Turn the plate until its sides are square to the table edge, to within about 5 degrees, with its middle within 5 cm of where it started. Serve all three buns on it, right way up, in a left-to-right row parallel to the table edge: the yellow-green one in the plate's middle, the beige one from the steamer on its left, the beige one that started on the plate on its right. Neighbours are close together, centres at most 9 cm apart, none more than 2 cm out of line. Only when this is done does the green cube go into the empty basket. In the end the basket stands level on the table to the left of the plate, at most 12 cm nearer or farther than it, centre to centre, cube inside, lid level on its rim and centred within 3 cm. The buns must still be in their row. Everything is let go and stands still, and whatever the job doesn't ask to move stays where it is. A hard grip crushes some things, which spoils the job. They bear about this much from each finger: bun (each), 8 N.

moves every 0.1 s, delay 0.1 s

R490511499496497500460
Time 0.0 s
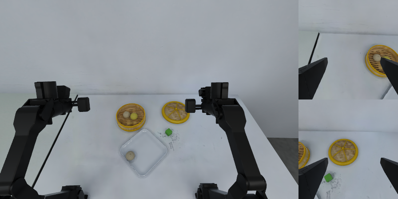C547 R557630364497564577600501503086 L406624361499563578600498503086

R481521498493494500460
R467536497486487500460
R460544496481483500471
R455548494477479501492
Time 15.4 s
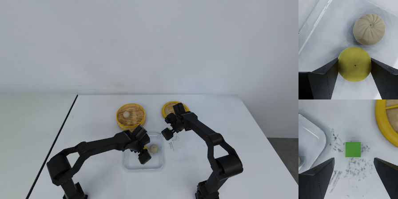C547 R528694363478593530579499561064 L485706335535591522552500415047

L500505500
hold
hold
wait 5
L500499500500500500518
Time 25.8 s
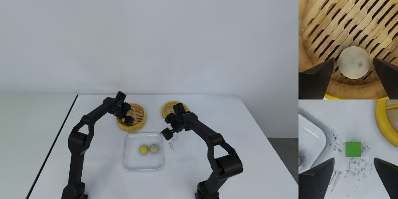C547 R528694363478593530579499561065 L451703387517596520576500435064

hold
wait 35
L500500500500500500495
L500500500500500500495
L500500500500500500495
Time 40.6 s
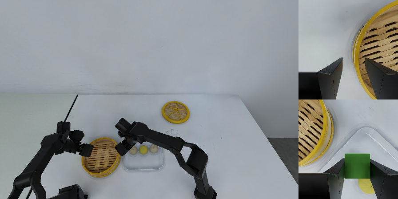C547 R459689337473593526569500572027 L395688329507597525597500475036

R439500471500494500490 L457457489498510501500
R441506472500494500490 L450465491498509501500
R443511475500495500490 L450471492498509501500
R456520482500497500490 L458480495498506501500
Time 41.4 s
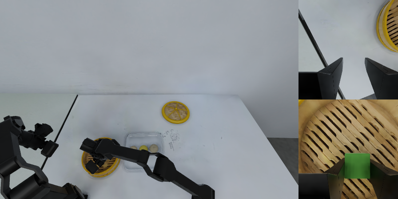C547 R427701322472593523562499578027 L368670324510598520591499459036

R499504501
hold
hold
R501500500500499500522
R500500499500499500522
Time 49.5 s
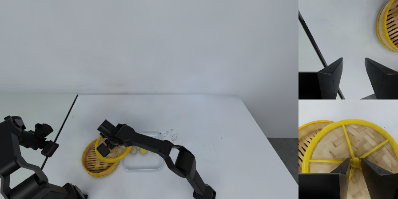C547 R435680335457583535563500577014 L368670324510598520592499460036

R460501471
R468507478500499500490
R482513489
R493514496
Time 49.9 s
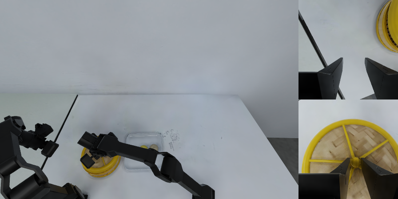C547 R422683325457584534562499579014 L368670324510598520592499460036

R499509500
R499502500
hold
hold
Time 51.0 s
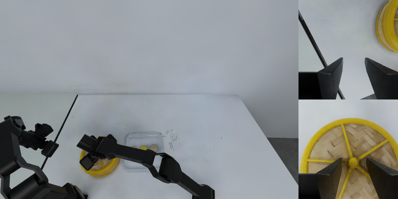C547 R422686325457583535562499578048 L368670324510598520592499460036

R505491496
R511483493
R529477498
R543475503500499500500
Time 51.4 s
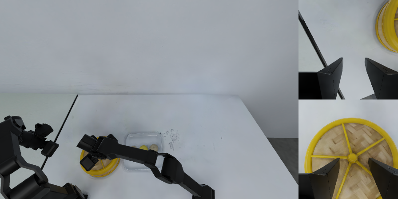C547 R427680323457583534562500578046 L368670324510598520592499460036

R555482513499499499500
R557486518500498499500
R559490520500498499500
R559491521500498499500
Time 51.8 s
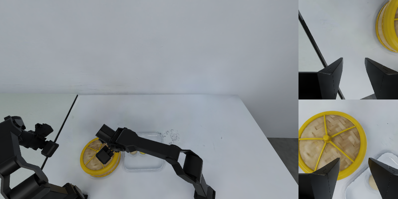C547 R450673330457584533561500579046 L368670324510598520592499460036

R557491520499498499500
R555491520499498499500
R543492516
R533495512
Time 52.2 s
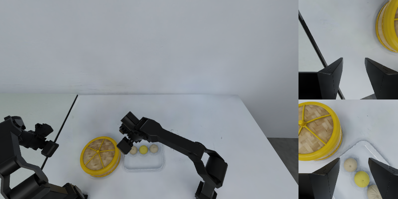C547 R471669339457585531559500581046 L368670324510598520592499460036

R517497505
R506499501
hold
hold
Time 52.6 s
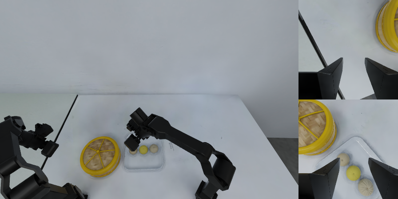C547 R475668340457585531559501581046 L368670324510598520592499460036

hold
hold
hold
hold
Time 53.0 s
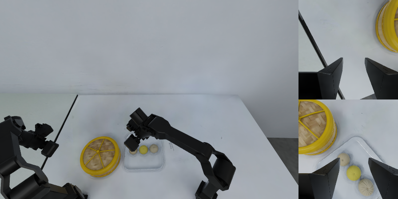C547 R475668340457585531559501581046 L368670324510598520592499460036

hold
hold
hold
hold
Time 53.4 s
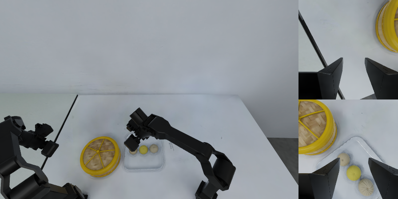C547 R475668340457585531559501581046 L368670324510598520592499460036

hold
hold
hold
hold
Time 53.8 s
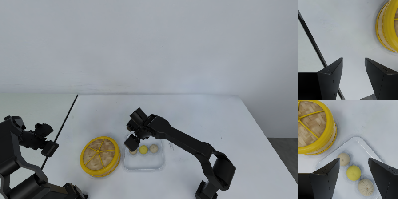C547 R475668340457585531559501581046 L368670324510598520592499460036

done
